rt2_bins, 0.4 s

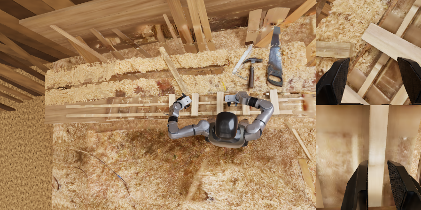R 220 -39 11, -10 25 -96, 99 11 -8, 21. L 192 283 143, 44 -30 -84, -78 -60 -19, 58. Camera 5 4 1690, 9 30 -95, 10 -95 -30

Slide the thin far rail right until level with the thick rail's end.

0 129 120 128 128 128 128 237 128 128 128 128 128 128 75
